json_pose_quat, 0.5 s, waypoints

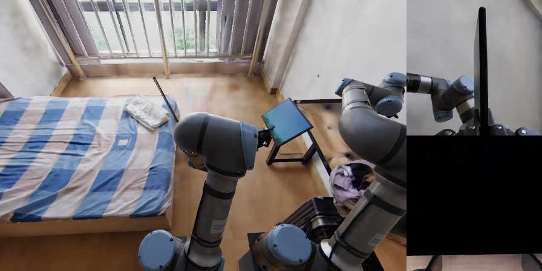R 510 -731 7, -1 0 -100, -100 2 1, 87. L 471 -279 91, 32 -71 63, 12 69 71, 9. Camera -117 76 769, 63 -4 -77, -5 -100 1
{"right": {"position": [0.510, -0.731, 0.007], "rotation": [0.003, 0.700, -0.714, -0.004], "gripper": 0.087}, "left": {"position": [0.471, -0.279, 0.091], "rotation": [0.903, 0.393, 0.172, 0.008], "gripper": 0.009}}

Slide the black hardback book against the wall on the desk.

{"right": {"position": [0.509, -0.739, 0.009], "rotation": [0.001, 0.697, -0.717, -0.004], "gripper": 0.088}, "left": {"position": [0.471, -0.278, 0.091], "rotation": [0.902, 0.396, 0.172, 0.005], "gripper": 0.000}}
